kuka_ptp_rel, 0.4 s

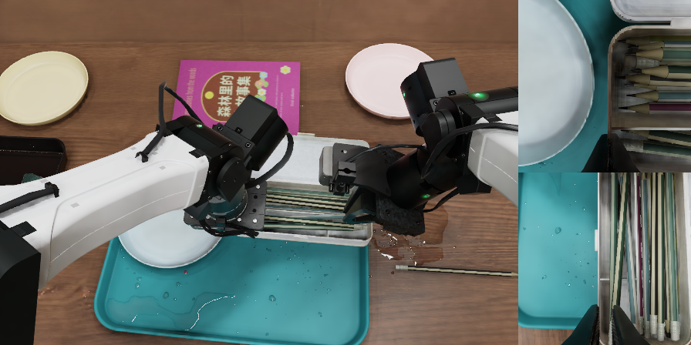R joints 12 93 68 -57 -29 -73, 290 -104 148, 1 50 -86, 100 -6 -2, 10. L joints -35 103 70 -47 -8 -31, 312 61 91, 23 1 -97, -6 -100 -3, 2. Camera 1 -14 729, 52 5 -85, 4 -100 -4

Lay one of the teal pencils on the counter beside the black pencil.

R: PTP_REL {A1 0.58, A2 7.42, A3 5.86, A4 3.68, A5 4.20, A6 0.80}
R: GRIP(15.0)
L: GRIP(0.0)
